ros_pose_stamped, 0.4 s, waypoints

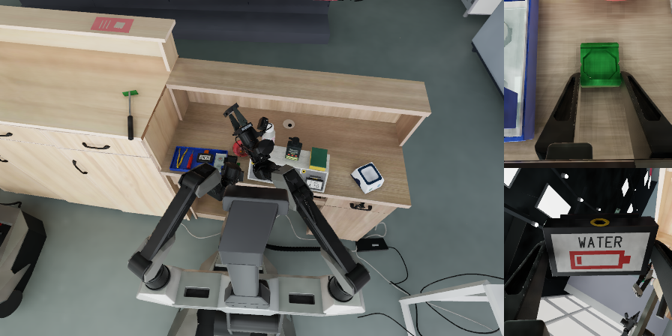R 517 85 374, 64 53 55, 45 32 -83, 76. L 491 94 14, 83 -8 -55, -10 -100 0, 30. Camera -152 -27 1104, 51 3 -86, 6 -100 -1
right_pose: {position: {x: 0.5169, y: 0.0849, z: 0.3738}, orientation: {x: -0.433, y: 0.192, z: -0.393, w: 0.788}}
right_gripper: {position: 0.0757}
left_pose: {position: {x: 0.4915, y: 0.0940, z: 0.0137}, orientation: {x: 0.879, y: -0.044, z: 0.474, w: 0.022}}
left_gripper: {position: 0.0303}

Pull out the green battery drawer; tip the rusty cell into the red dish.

right_gripper: {position: 0.0348}
left_pose: {position: {x: 0.4925, y: 0.0941, z: 0.0106}, orientation: {x: 0.876, y: -0.043, z: 0.479, w: 0.024}}
left_gripper: {position: 0.0436}
